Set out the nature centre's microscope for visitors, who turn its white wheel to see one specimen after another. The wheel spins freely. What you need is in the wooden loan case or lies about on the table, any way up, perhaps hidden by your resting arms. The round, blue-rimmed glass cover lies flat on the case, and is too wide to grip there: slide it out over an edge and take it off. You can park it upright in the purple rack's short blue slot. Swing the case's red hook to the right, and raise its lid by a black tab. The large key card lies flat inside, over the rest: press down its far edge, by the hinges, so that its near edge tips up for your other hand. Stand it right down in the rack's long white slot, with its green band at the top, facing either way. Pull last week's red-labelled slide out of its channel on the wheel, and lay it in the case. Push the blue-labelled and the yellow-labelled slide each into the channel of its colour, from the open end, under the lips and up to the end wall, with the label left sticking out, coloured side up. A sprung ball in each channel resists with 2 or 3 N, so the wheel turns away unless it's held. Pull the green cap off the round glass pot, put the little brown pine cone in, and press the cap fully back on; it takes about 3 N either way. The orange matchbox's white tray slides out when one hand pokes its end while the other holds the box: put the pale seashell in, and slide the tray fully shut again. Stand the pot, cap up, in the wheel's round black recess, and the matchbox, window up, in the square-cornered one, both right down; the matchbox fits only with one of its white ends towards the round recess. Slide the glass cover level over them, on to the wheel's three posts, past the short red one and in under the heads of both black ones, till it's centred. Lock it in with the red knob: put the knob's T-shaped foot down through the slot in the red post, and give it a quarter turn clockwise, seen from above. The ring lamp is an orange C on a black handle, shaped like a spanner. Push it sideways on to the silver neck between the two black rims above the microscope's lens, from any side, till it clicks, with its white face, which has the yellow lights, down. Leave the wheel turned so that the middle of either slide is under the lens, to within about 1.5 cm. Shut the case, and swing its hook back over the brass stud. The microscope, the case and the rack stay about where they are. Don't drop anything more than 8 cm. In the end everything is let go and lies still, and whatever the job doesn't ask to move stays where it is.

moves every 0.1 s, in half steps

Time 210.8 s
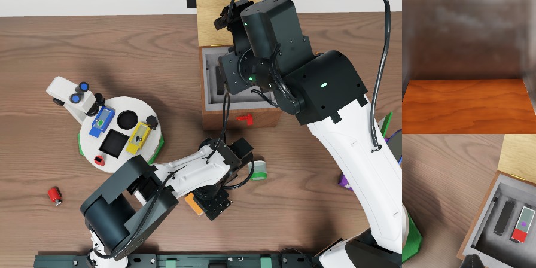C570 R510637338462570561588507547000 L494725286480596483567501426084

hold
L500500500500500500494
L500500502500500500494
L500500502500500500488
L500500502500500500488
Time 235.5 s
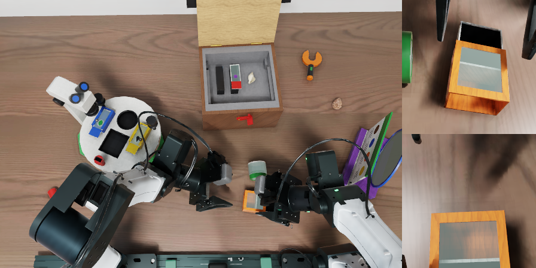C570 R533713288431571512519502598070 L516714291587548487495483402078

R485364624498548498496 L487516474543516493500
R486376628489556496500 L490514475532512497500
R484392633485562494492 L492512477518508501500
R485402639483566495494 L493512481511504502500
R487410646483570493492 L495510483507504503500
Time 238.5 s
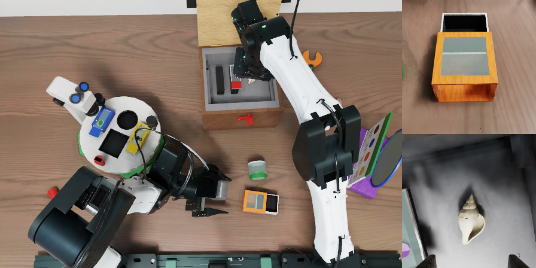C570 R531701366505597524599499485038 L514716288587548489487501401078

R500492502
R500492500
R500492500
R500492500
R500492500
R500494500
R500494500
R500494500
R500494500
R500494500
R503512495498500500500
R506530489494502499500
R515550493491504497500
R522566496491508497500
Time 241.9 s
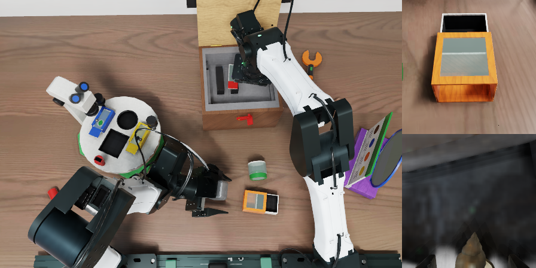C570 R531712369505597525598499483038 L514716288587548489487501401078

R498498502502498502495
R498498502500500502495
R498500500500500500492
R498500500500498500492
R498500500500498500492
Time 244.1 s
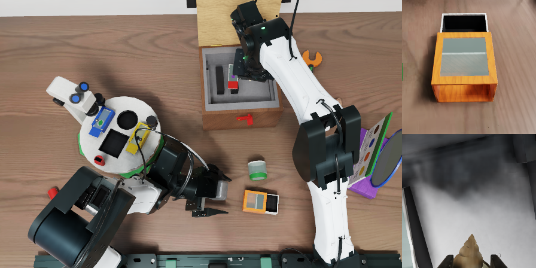C570 R530702366505597524599499484019 L514716288587548489487501401078

R501404398501478508500
R503424378497472507500
R502442372495468507500
R499472366493466505500
R499494364492464503500
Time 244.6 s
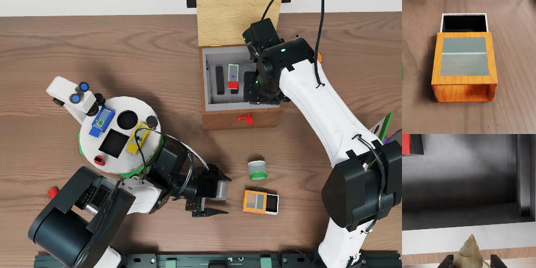C570 R533690341499598519600502499019 L514716288587548489487501401078

R500516356488464502500
R502530349488464500500
R510544346483466497500
R514554347481468495500
R521552352481472493500
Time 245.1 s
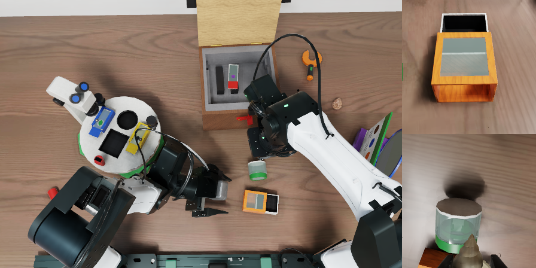C570 R536700310500600505598499520019 L514716288587548489487501401078

R524548356481476493500
R524530378483482495500
R521518399485486496500
R516510426489490498500
R513506443492492499500
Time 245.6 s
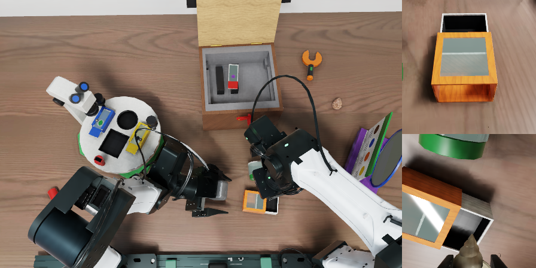C570 R541706290505600495595497530019 L514716288587548489487501401078

R508502462496496501500
R506500475
R503500481
R503500483
R503502483
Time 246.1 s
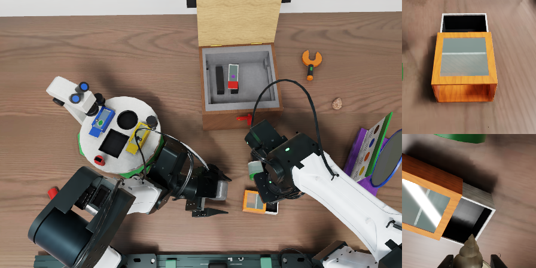C570 R541706288505600494595497531019 L514716288587548489487501401078

R503500483
R502500487
R501500492
R501500496
hold
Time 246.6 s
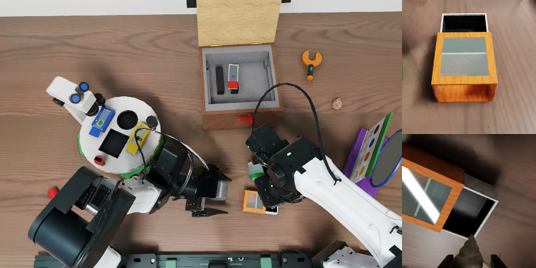C570 R541706286504600493595498532019 L514716288587548489487501401078

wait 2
R502512498498500498500
R501524494495500497500
R501542492
R499558492
R500560490
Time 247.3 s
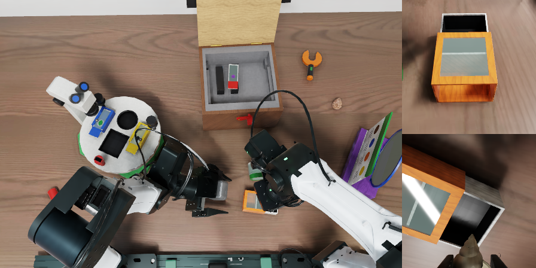C570 R542713284505600493595498532019 L514716288587548489487501401078

R502552489
R501540494
R501532496
R500522500500500498500
R497512505502500500500
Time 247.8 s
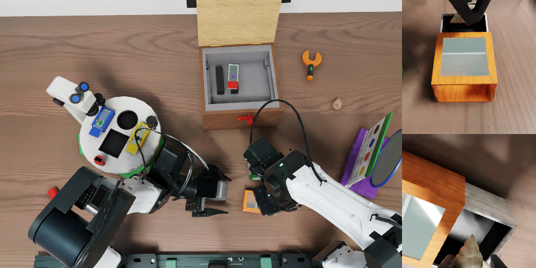C570 R542719283505600492595498532019 L514716288587548489487501401078

R497508505
R499506504
R498506502
R498506502
R498506502
R499506504
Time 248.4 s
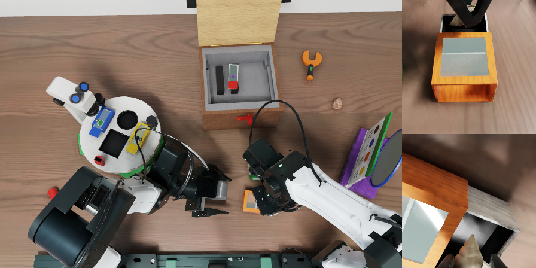C570 R542719283505600493595498532019 L514716288587548489487501401078

R500504502
R500504500
hold
hold
hold
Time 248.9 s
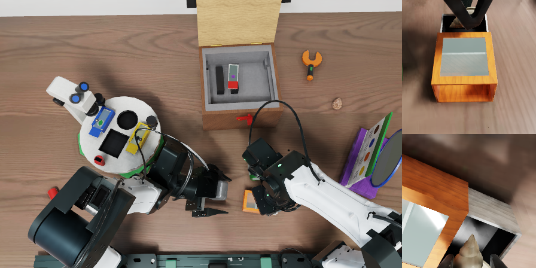C570 R542719283505600492595498532019 L514716288587548489487501401078

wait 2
L516492509502500498500
L530486519505500495500
R492484514505500505514 L551488516505500495500
R484468525510500508506 L569492510503498495500
R484456523510500508506 L572500506498496498500
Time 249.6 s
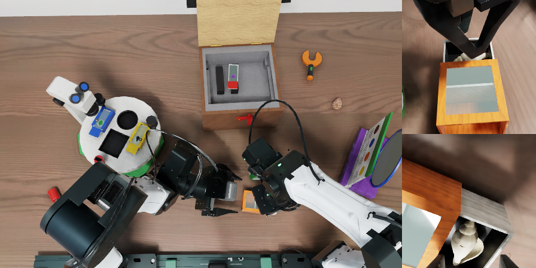C570 R541719284505600493595497532028 L522715288589544488484505401078

R482458523510500508500 L546504510494492501500
R487468518510500508500 L525502516496490503500
R490478514507500507500 L514496520500492502500
R492480512507500505500 L511494518502494502500
R492480512505500505500 L511494516
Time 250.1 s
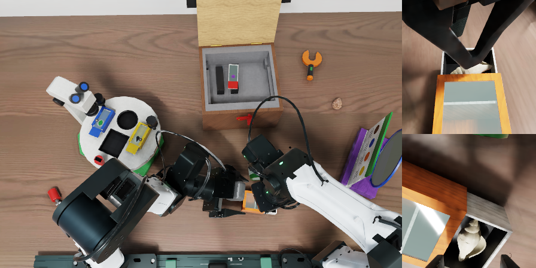C570 R540716285504600495595498532030 L525716288589544488486501401078

R492480512505500505500 L511494516
R492484512505500505500 L510496510
R495490509 L505498507
R499496504
hold
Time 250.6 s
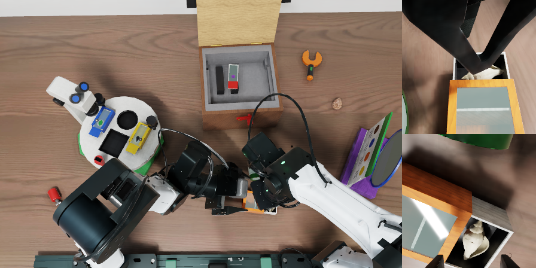C570 R539714286502600497595499532030 L526715289589545490488502401078

hold
hold
hold
R515506491498500498500
R530512485495502495500
R546514482493506497500
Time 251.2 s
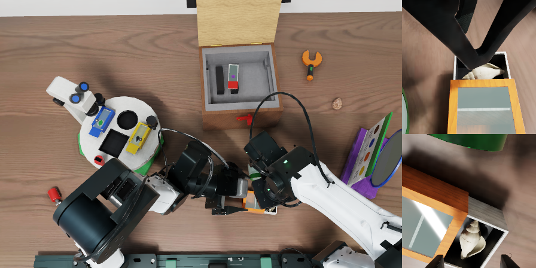C570 R541714287501600498595500531030 L526715289589545491488502401078

R557518480494508499500
R552522475493518507500
R540524471494526513500
R531528466493532517500
R523530470494536521500
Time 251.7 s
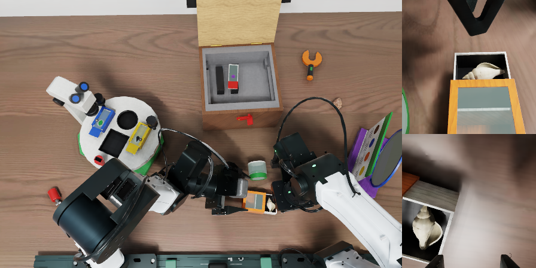C570 R550716284494600497599507515030 L526715289589545491488502401078

R521530468494538521500 L497514484496500503500
R519530468494540521500 L493530471491500506500
R513526469493536519500 L493540469489500508500
R511524472493532517500 L488552468488498510500
R502514486496522515500 L488546478491498508500
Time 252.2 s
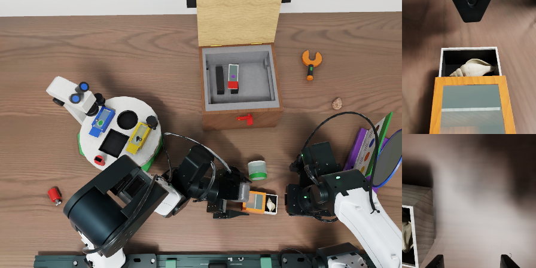C570 R553718282481598501598519492030 L527719287588545489487500401078

R496504501500514512500 L487542482491498508500
R494504499499508508500 L492528491495498505500
R497506496499506504500 L500514500498498500500
R497508496 L500508502
R499508494 L498506500
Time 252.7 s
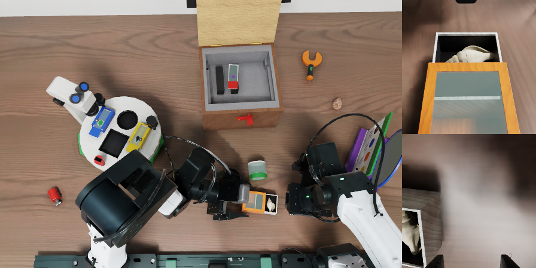C570 R553718283477597503597523489030 L527722286588546488487499401078

R499510494 L498504500
R501510494
R501510492
R502510489
R501508492
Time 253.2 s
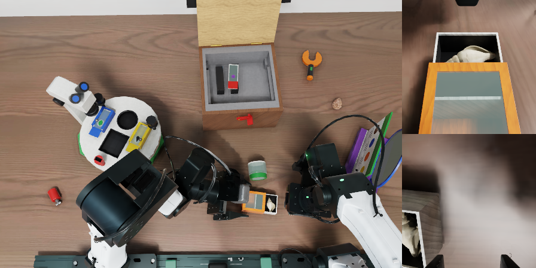C570 R553718282477597503596523488030 L527722287588546488487499401078

R501504496
hold
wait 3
L498502498500500502494
L498502498500500502494
L498502498500500502488
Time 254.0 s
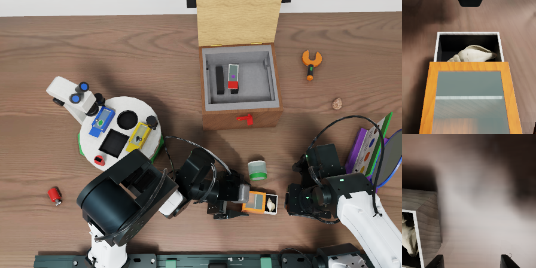C570 R553719282477597502596523487030 L527722287588546488488499401073

L498502498500500500488
L500502498500500500488
L500500498500500500488
L500500498500500500488
L500500498500500500488
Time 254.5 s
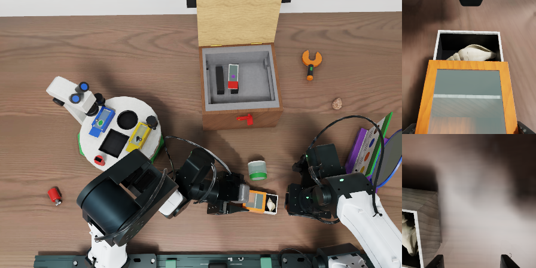C570 R553719282477597502596523487030 L527723287588546489488499401050

L500500498500500500488
L500500498500500500494
L500500498500500500494
L500502498500500500494
L500500498500500500504
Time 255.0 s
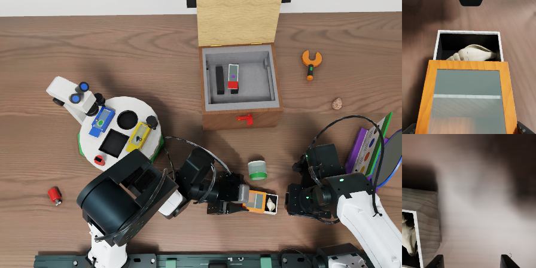C570 R553719282477597502596523487030 L527723287588546489488499401050

hold
hold
R499510496496500501500
R501520494494500501500
R501538494
R501546494
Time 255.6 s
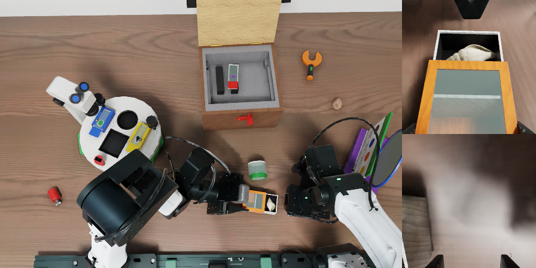C570 R553723282477597501596523486030 L527723287588546489488499401050

R496538490498496500500
R492526491498494500500
R480504512504496499500
R468494526508496501500
R460494525506498501500
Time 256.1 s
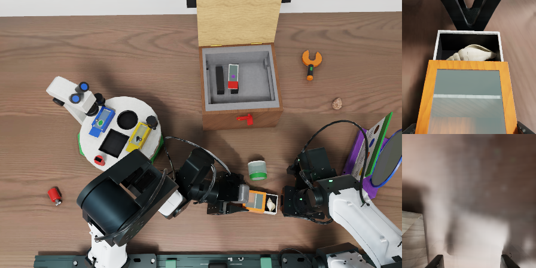C570 R551726282477597501597523488030 L527723287588546489488499401050

R460494517
R460494513
R460494513
R456494514
R455494512
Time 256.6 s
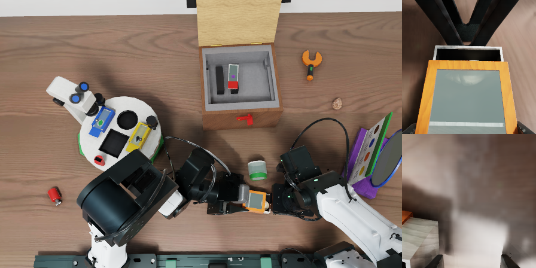C570 R545726284479598502597521489030 L527723287588546489488499401050

R459494511
R463494508
R474498500499502506500
R482502491497502507500
R486502492497500507500
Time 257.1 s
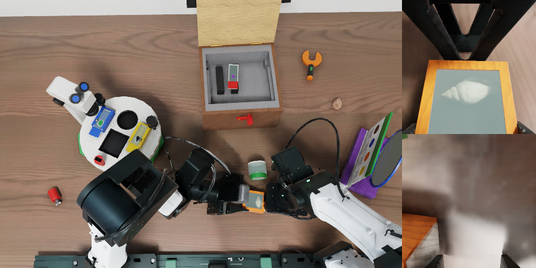C570 R542726284479598502597521486030 L527723287588546489488499401050

R486502490499500506500
R486502490499498506500
R486502490497498507500
R486502490497498505500
R486502490497498505500
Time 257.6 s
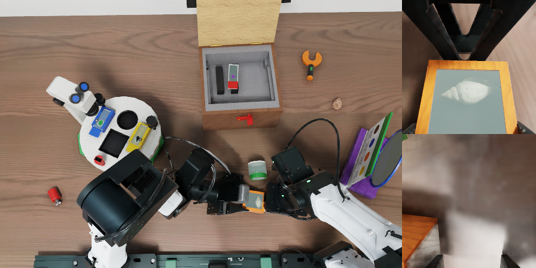C570 R542726284479598503597521486030 L527723287588546489488499401050

R486502490497496505500
R486502492497496505500
R488502490497496505500
R488502490497496505500
R486502490497496505500
R488502490497496505500
R488502490497496505500
R497496496501498506500
R506488501503500506500
R516480501503502504500
R525470506
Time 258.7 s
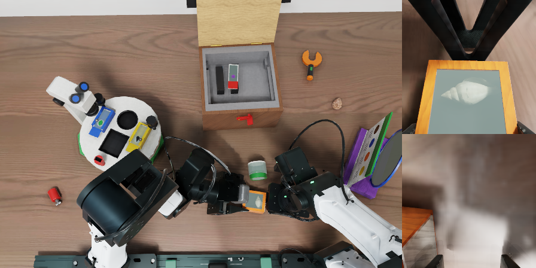C570 R543725283477597502596523484030 L527723287588546489488499401050

R524458508506498499500 L500486502502500500500
R515446514510496500500 L503470504504500497500
R504450522510494500500 L494438511504494497500
R499458527510494500500 L488410524507486495500
R498472523508496499500 L470384538509472492500
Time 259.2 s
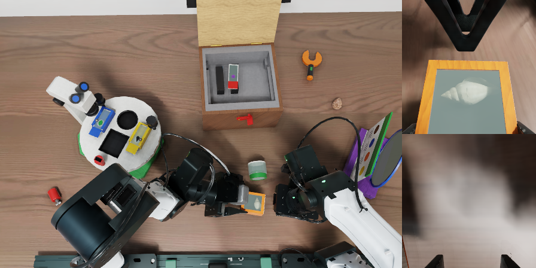C570 R546720281478598500596522484030 L525714285587548490490497401050

R499478520508496499500 L453376547507458493500
R498480523508498501500 L430382553503448495500
R498480523510498500500 L418386557502444498500
R498480523508498501500 L410382564504442497500
R499480520508498499500 L405374571509442494500
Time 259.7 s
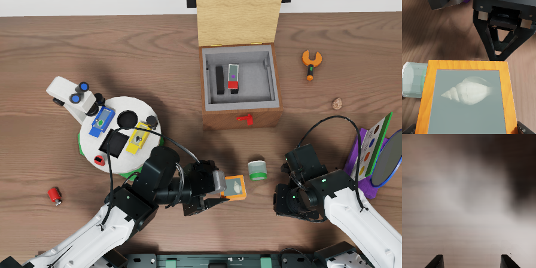C570 R546719282478598500596522485030 L509693289586549515520496402050

R499484518508500499500 L395380573513442494500
R500490512506500499500 L389380572515442493500
R503496506 L375400566513442496500
R503498504 L369414563512444498500
L365430562512446500500
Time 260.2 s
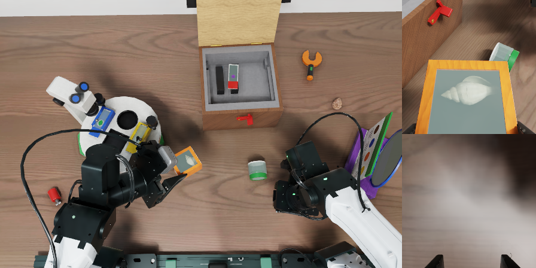C570 R546718283477597502596523486030 L483680300571551549559496419050

L364436558516452501500
L365458556514456502500
L367474553513458502500
L376506548507460503500
L382528543502460502500
